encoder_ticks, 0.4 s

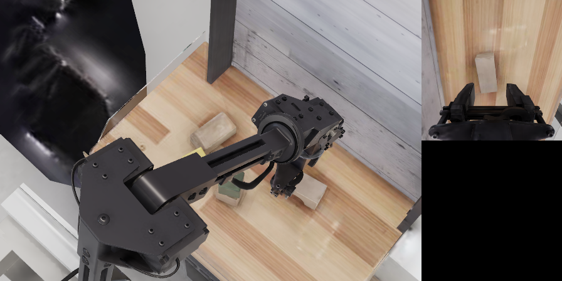R joints -7 15 20 2 55 -102, 311 -33 62, 0 1 -100, -100 -7 0, 47. Camera 9 -165 877, 30 27 -92, 67 -74 0
1965,2219,2277,2073,2677,885,47

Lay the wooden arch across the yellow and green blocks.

1955,2247,2265,2062,2658,832,48
